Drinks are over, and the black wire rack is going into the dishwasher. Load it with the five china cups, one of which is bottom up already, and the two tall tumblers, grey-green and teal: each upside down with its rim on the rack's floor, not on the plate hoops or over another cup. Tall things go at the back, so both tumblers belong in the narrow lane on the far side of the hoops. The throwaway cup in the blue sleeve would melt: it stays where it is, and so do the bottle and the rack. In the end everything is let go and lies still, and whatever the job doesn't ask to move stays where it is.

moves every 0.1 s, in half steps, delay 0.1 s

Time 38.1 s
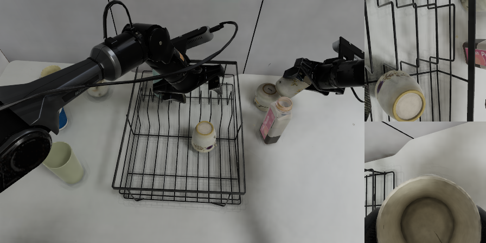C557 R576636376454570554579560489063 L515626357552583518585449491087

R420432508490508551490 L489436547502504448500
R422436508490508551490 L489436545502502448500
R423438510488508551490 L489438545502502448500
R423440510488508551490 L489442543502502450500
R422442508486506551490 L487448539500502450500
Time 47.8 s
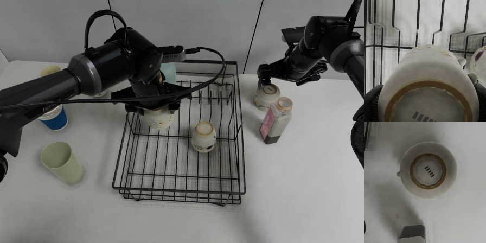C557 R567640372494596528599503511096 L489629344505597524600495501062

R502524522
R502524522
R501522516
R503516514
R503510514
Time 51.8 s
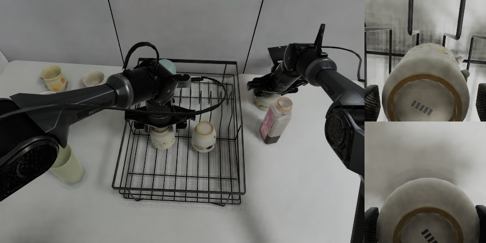C557 R567662381495595530599501510072 L490649346497599516600503502073

R500488498 L469422516504504494522
R500476498 L447434518504504494522
R500464498 L431440519506506494512
R500466498 L449462510502504496500
R496442496 L444478496502506496500
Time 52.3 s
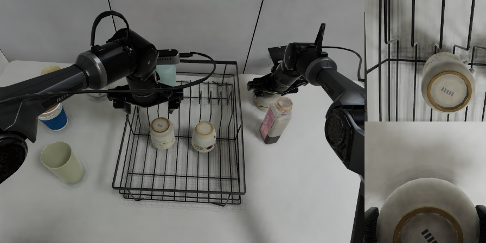C557 R567661380495596529599502510072 L482636350500598520600500499094

R490420495504502500490 L433488487502508496500
R485400491506504500490 L420488482504512494500
R488414495506504500490 L441488490504508494500
R481416489506504500490 L445490482506508494500
R472416480506504500490 L442494470508510493500
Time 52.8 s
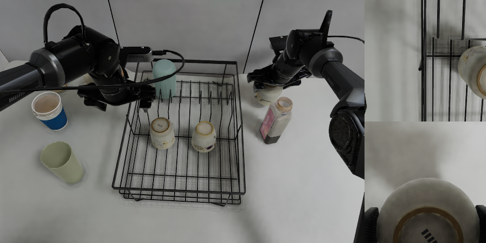C557 R565651379496596529600501509072 L469633348502598522600499494094

R466408472504504500490 L433496457508512495500
R472424478 L450496470508510495500
R470432470502504502490 L451496466508510495500
R467432464502506502490 L447496460508510495500
R459422457504506502490 L434498451510512495500
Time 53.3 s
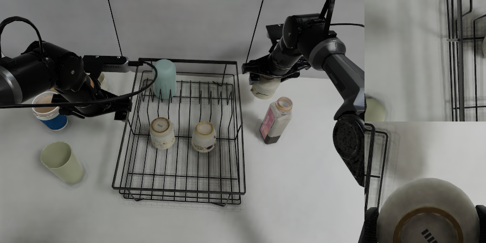C557 R558637374497595531600501507072 L456632340506596526599498486095

R467436466 L451498464508508495500
R463450461502504500490 L453500461508508495500
R456460451500506500490 L451498456508510495500
R446462442498506500490 L440500446510512497500
R457466455 L457500459508510497500
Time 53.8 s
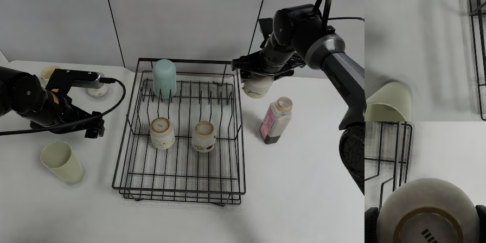C557 R548629366497595531600501504072 L444631330509595530598497479095

R455470455 L457502459510508497500
R450476450500504500490 L452502453510508497500
R442478442498506500490 L444502444512510497500
R455478455 L461502459510508499500
R457480455 L467504460510508499500
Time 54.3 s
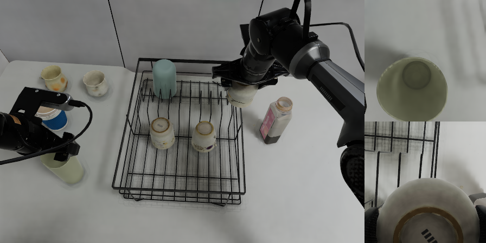C557 R537626358498595530600502503072 L434631321511593535596498473095

R452484449500506500490 L465504461510506499500
R446484442500506500490 L458504453512508499500
R457486455 L473504464510506499500
R458486453500504500490 L480504467508506499500
R454486449 L481506465508506499500
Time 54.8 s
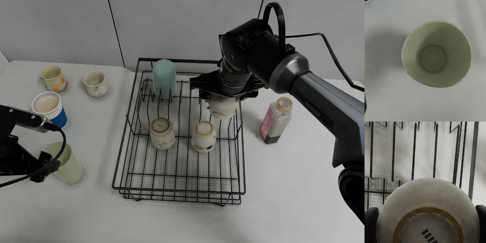C557 R525626349498595530600502502072 L426631314512590542595502468095

R448486442500506500490 L477508462510508499500
R459486455 L488508469506508500500
R460488453500506500490 L503508486506508496500
R456490449500506500490 L512508499507508491500
R451490441500508500490 L517510507509510491500
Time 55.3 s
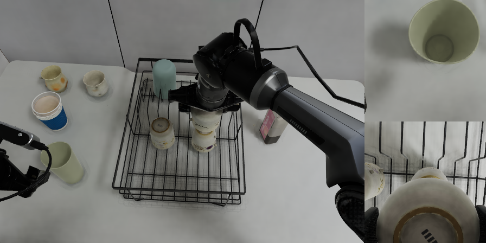C557 R515625340498596529600502500072 L423632309513588545593505464095

R460490453 L515508507510508493500
R467494460 L515508513507506491500
R474498468500506500490 L515508517507502491500
R478502470500508498490 L516508521507502491500
R480506471500506498490 L515510517505502492500
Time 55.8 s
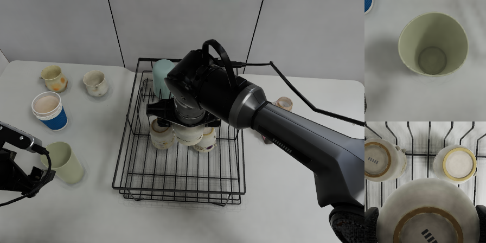C557 R505626331498595530600503497072 L425632312519584551591504458095

R486506477 L513510513501502492500
R497514486 L511508507
R502518496 L508506503
R506520502 L506504502
R502520504 L504504502
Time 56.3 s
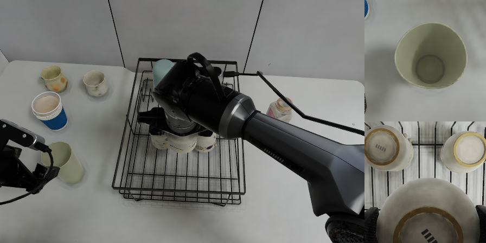C557 R502627328499596529600502495072 L427633313522583551590503457095

R502520506 L504504502
R502518506 L504504502
R502512506 L502504500
R504506504 L502504498
R506502504
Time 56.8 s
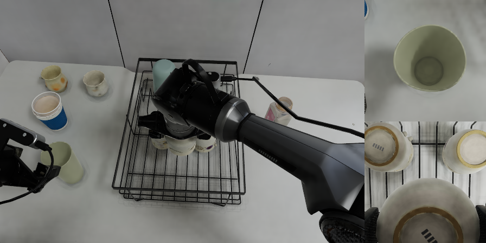C557 R502631329499596529600502495072 L427633314523583551591501458095

R506500504
R506500504
R506500504
R504500504
hold
hold
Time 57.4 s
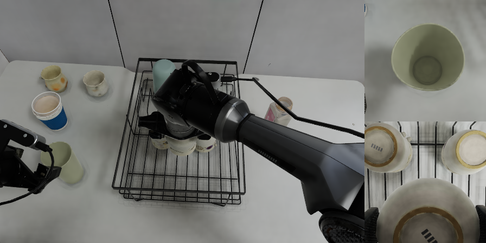C557 R502631329500596530600501495072 L427633313523583551590501457095

hold
R502516504500502500490 L505516510
R507532510498504502490 L509530519
R507560512 L515550533
R507580514 L517560541
R505566508498504500490 L513548533
R502568506 L508538529
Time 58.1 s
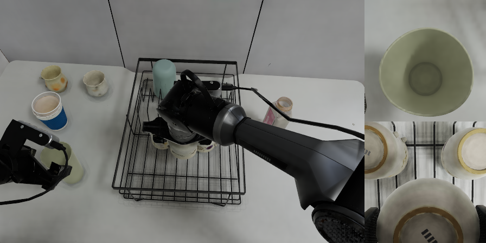C557 R503642330500596529600502493072 L430644319523584549590500457095

R500572506 L508534527504500502500
R500556504 L507524519
R500546504 L507518514
R500536502 L507514510
R500532504 L506508506502500500463
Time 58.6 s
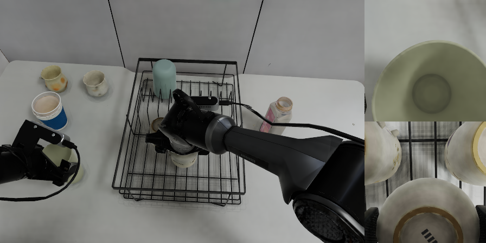C557 R503652331500596529600502493072 L431649323522583551591502459095

R502532502 L504504502502502500463
R504520502 L504500502500500500476
R504510502 L504500500500502500488
R504504502498500500514 L504500500500500498488
R502502500498500500512 L504500500500502498488
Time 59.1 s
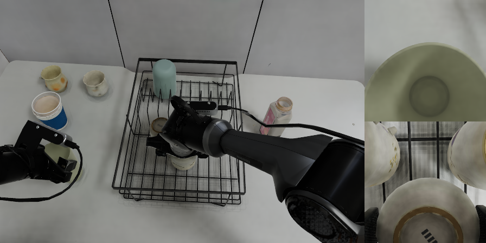C557 R503656331500596529600502493073 L431649323521583552591502459070

R500502498498500500508 L504494500
R496504494 L504488498
R493484492498498500500 L504474498
R491466491 L504458500
R493438492496500504500 L507440512503496488490
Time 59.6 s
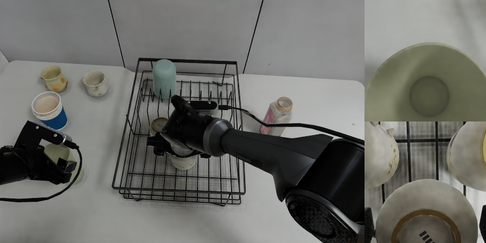C557 R503655331500596529600503493083 L431648322522584550591501458070

R495414492495502508500 L510428521504490476490
R492416495487508519500 L513422535505484464490
R488428497480512530500 L517418543507484457490
R484444501477516536500 L520416551507484455490
R478450504475516538500 L520416555509482453490
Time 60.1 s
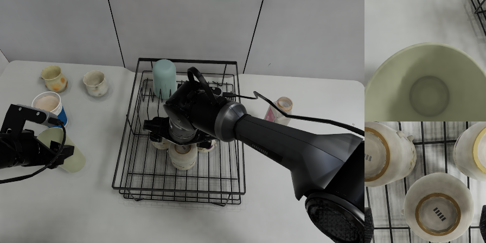C557 R501643331490597523598513487083 L433636327533578553593484466070

R470450506475516540500 L520418555506482451490
R468450506475514540500 L518418555506482451490
R467454509475514540500 L518418555506482449490
R464458507473514540500 L516416555506482449490
R465462509473512540500 L516414555506482449490
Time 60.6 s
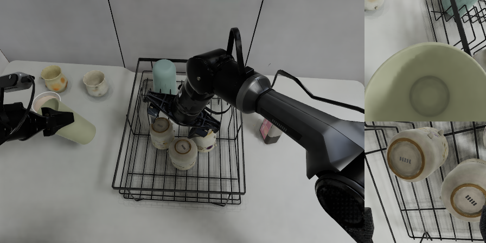C557 R496632335464593511587537469083 L436621338549562561586453479070

R463464509473512540500 L514414555506484449490
R463462509473512540500 L514412555506484449490
R461460511473512540500 L512412553508484449490
R461458511473512542500 L514412549508486451490
R461458513475510542500 L513414545509486453490
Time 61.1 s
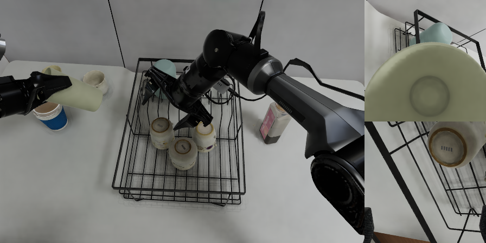C557 R489626339442581502570552451083 L438608348558543569568428488070

R461456513475510542500 L515426535507490461490
R461456513475510544500 L512438525506494469490
R463454513475510544500 L511456513507498481490
R463452515475510544500 L511468507505502490490
R463450517475510544500 L508476503506502496490
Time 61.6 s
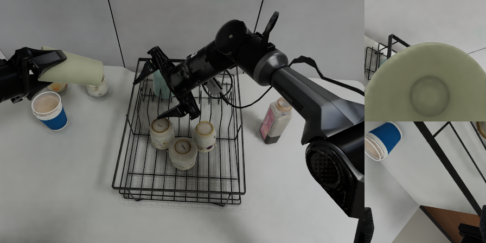C557 R483618344422562499548559436083 L439601353559532574555417492070

R461448517475510544500 L508478503506504496490
R463448517475510544500 L506478502506504498490
R463448517473510544500 L506478502506502498490
R463450519473512546500 L504480502506502498490
R463450519473512546500 L502486500
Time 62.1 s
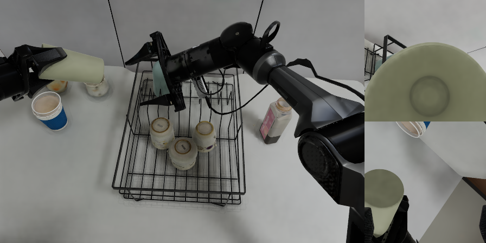C557 R477612348409541499527558423083 L440600353560531573554417491070

R465452519473512546500 L502490500
R465456521475512544500 L500494500
R465468519477510540500
R467478515480508534500
R471486508488506525500
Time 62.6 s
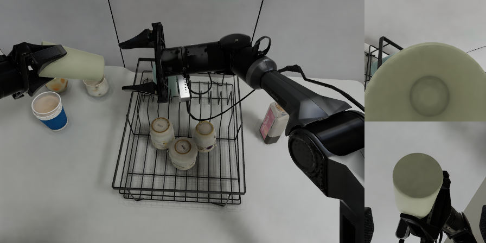C557 R470605354401514505502547412083 L440598353561530573553416490070

R472490502493502515500
R474492498497500508500
R474492498
R474488498
R474486498500498506500
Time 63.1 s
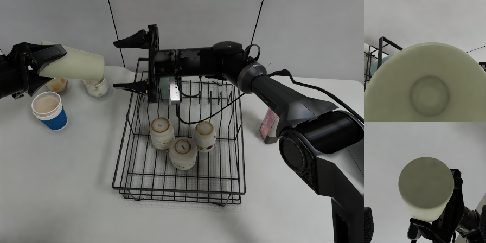C557 R467605355401510506499545411083 L440598353561530573553416489070

R476488498
R482488497
R486490495
R490488495
R492488495
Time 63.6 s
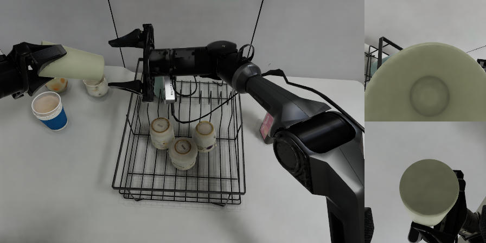C557 R464605355401510506499545411083 L440598353561530573554416489070

R492488495
R492488495
R494490494
R496492494
R498494496
R500498496
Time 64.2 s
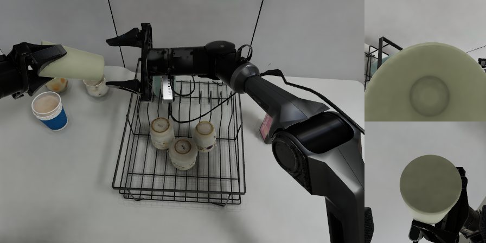C557 R463604355401508506498545411083 L440598353561530573554416489070

hold
hold
hold
hold
hold
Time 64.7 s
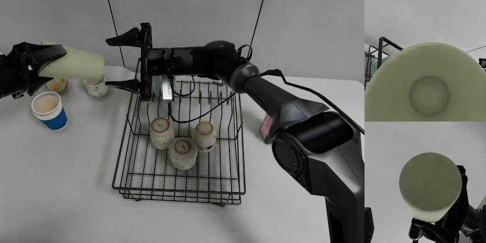C557 R463604355400508506498545411083 L440598353561530573554416489070

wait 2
R484502501
R470502502
R446504504
R430504505
R436506507
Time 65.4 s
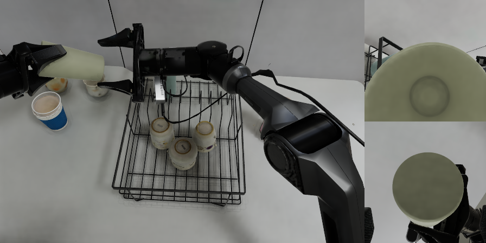C557 R456604354400506504499544410083 L440598353561530573554416489070

R446508508
R471508510
R489506513
R499504512
R501502512
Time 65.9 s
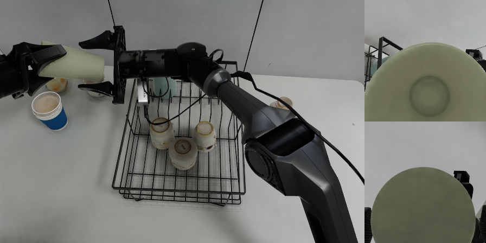C557 R449605354400507503500543410083 L440598353561530573554416489070

R501502510
R501502508
R500502506502502500464
R500500502500500500464
R500500500500500500478
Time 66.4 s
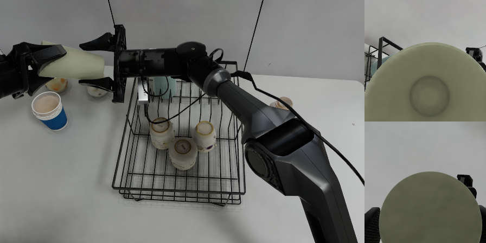C557 R449605355400508505499545410059 L440598353561530574554416489070

R500500502500500500489
R500500500500500500489
R500500500500500500489
L500502500500500500522
L500502500500500500522
L500502498500500500515
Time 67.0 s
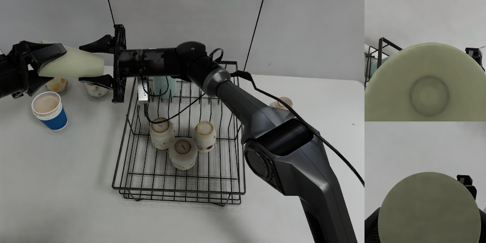C557 R449605355400508505499545411059 L440598353561529574554416489089

hold
hold
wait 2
R510500501504500494490 L489498487
R518504503507500489490 L478492474
R531506506513498481490 L459486457499500508500
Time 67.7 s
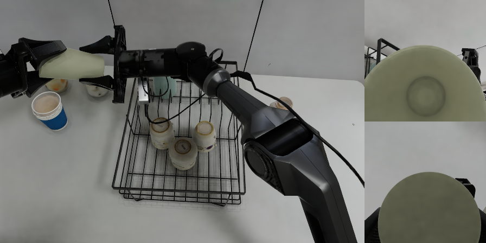C557 R449606355401510505500546411059 L439596352561528574553416488090

R543502507516498477490 L446482448497500516500
R545502509516500475490 L450484452497502516500
R553498510520498472490 L440496478496504524500
R556492504520496470490 L428506503496504532500
R548490500518496475490 L431512515496502530500
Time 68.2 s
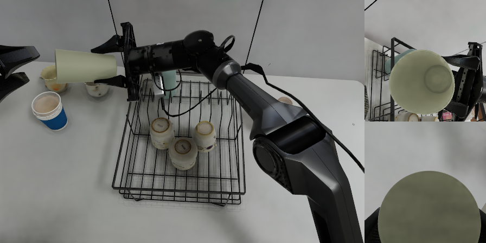C557 R457609357404528506510554417059 L428592346558535574564424486091

R548486502518498477490 L436532529494504531500
R548484502520498476490 L441548541492508531500
R550486504520496474490 L439556549492510533500
R554488504520498472490 L446564554494508533500
R555490508520498472490 L454570558494508533500
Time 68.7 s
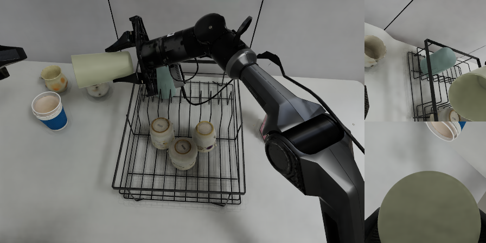C557 R466609358410543509522561424059 L417599353554548569576437484091

R555488508520500472490 L460574561494508533500
R553492510520500472490 L477576562494510533500
R553492512520500470490 L491576563497510534500
R553494514520500472490 L499576562497510534500
R553494516520500472490 L507576562497510534500
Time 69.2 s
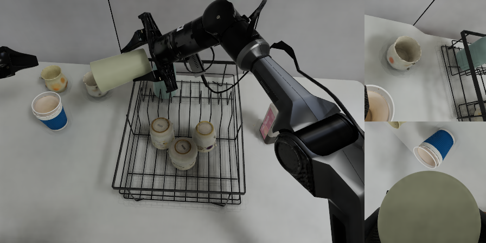C557 R476610360420559514535564431059 L415613364549560563586453478091

R553494518520502472490 L510576559497510534500
R553494518520502470490 L514574557499508534500
R554492520520502470490 L522574555499510536500
R556492520520502468490 L528574550501510536500
R553492518520502470490 L527566544501510534500
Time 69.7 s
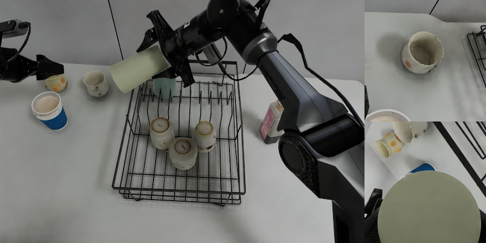C557 R485612364434571522548563439059 L422628374542571557591471470091

R558494522520502468490 L531566540503510536500
R560494524524502466490 L533566540505512540500
R550492518518502473490 L524552532507508534500
R554494522520502468490 L520544529506508532500
R562496525521500464490 L518538527508510531500
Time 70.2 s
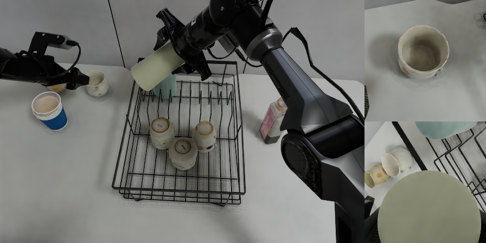C557 R495614368449580531559559445059 L431639379532577555591490460091

R570494531525500458490 L511538535508506523500
R571492533527500454490 L507540542505502516500
R569490533529500454490 L499526534505498508500
R567490531526500452490 L494514523504498506500
R565490533526498452490 L491504515504498506500
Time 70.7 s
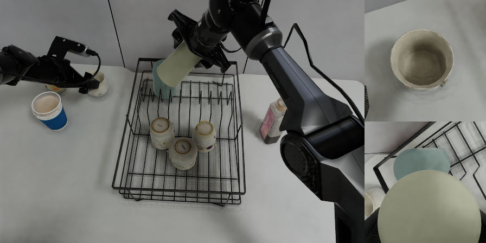C557 R509615375475586544574546452059 L434646383527579555590499457091

R563490535526498452490 L491500513504498504500
R561490536524498452490 L493500513504496504500
R557494536524500452490 L493500513504496504500
R551498534522500450490 L493500509
R543504533521498452490 L496500504
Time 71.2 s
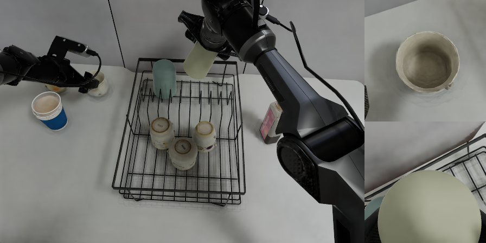C557 R521614381502582557586528458059 L433646385526579556591501458091

R528506524513498465490
R519510519512500469490
R515514517512500469490
R507518516510500475490
R503520512505498484490
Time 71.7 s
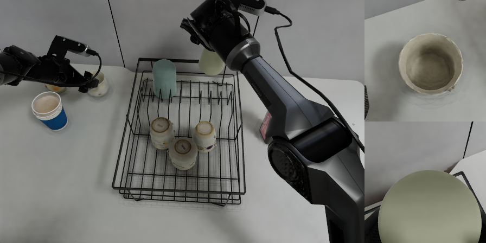C557 R526616385519575563591511460059 L433646385525578557591501458091

R499520508501498492490
R498518506
R499518508
R499518508
R500514506
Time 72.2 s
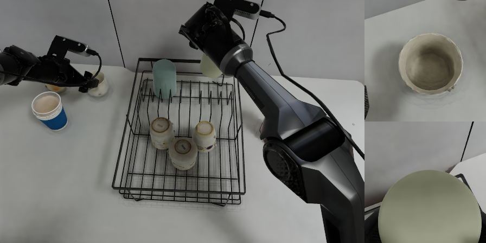C557 R525619385520575563591510460059 L433646385525578557591501458091

R500508506
R502504504
R502500504
R502500504
R502498504
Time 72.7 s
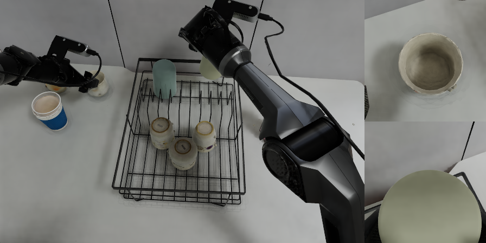C557 R525620386520575563591509460059 L433646385525578557591501458091

R502498504
hold
hold
hold
hold
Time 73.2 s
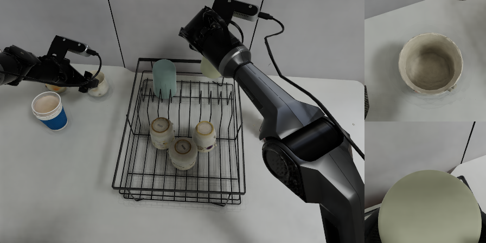C557 R526620386521574564591509460059 L433646385525578557591501458091

R496518500496500498490 L505512508
R496534500494500498490 L507524516
R494560502492500497490 L514540529
R494576504490500497490 L517550539
R496566504490500497490 L515540533
R500572506490500497490 L514536531
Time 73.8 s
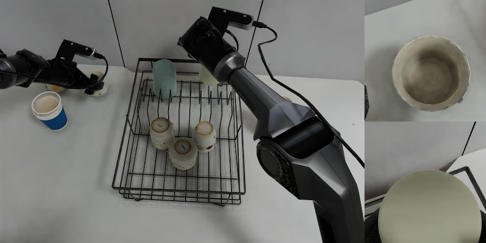C557 R525631387522577560592504461059 L435654389525579556591501458091

R505576508492502499490 L514532531
R505554508 L510520525
R504544506 L509518519
R509534507496504500490 L507516519
R509526509 L505510516
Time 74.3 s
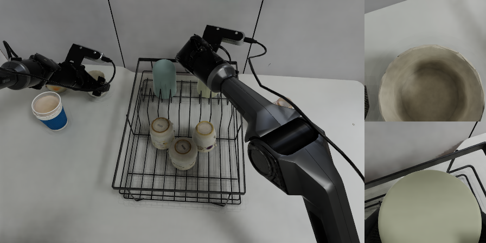C557 R524642387523579557592502461059 L437660393525579556591502458091

R511522509 L505504510
R509512507 L502498506
R509500507 L502496506
R506498506500502500514 L500496506
R506498504500502500512 L502496504
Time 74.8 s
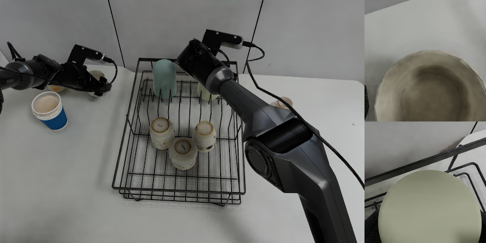C557 R524645388523579556592501461062 L437661394525579556591502458091

R504500502500502500508 L500496502500500498461
R504504500 L500498502500500498461
R502486496 L500498500500500500475
R500470494500500500500 L502502498500502500489
R502442494502500504500 L500502498500500500489
